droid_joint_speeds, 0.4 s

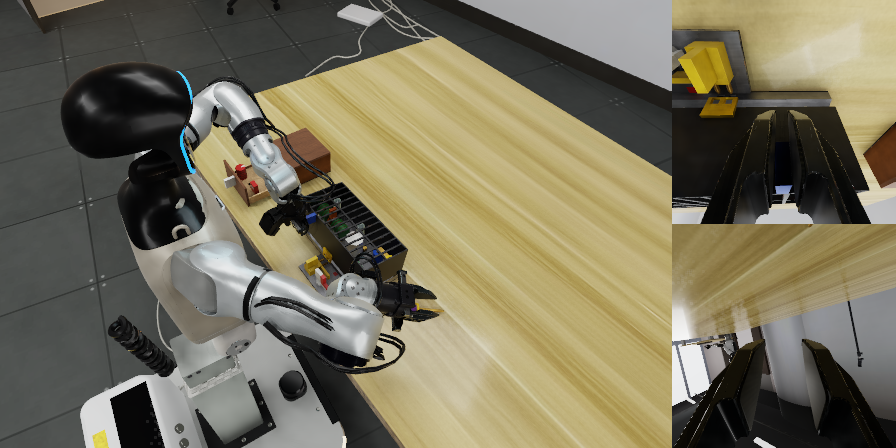R joints -76 -68 130 -29 -68 63 54, 325 -234 120, 81 -33 -48, 47 86 21, 27. L joints -78 51 -97 -30 25 6 -68, 226 71 72, 21 2 -98, -6 100 1, 8. Camera -16 -480 790, 33 56 -76, 86 -51 0

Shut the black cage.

[0.00, 0.00, 0.00, 0.00, 0.00, 0.00, 0.00, 0.65, 0.07, -0.03, -0.04, 0.02, 0.06, 0.02, 0.05, 0.99]
